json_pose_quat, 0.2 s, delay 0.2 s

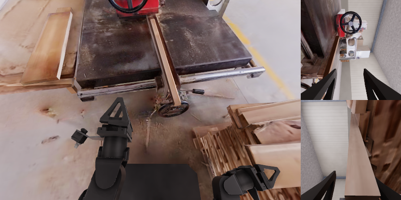R 239 -382 -36, 26 -97 1, 2 0 -100, 52. L 390 106 154, 100 -3 5, -5 -1 100, 47. Base. Camera 218 25 481, 50 0 -87, 0 -100 0
{"right": {"position": [0.239, -0.382, -0.036], "rotation": [0.098, -0.088, 0.699, -0.703], "gripper": 0.052}, "left": {"position": [0.390, 0.106, 0.154], "rotation": [0.517, 0.498, 0.477, 0.507], "gripper": 0.047}, "base": [0.000, 0.000, 0.000]}

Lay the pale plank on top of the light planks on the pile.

{"right": {"position": [0.238, -0.389, -0.039], "rotation": [0.094, -0.090, 0.697, -0.705], "gripper": 0.032}, "left": {"gripper": 0.048}}
